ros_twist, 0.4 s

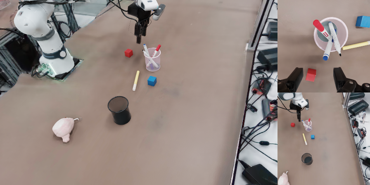R 436 213 150, -14 -9 -99, 10 -99 7, 60. Camera 883 -596 744, -37 57 -74, 90 43 -12

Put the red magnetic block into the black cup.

twist: {linear: {x: -0.141, y: 0.047, z: -0.105}, angular: {x: 0.07, y: -0.23, z: -0.47}}
gripper: {position: 0.060}
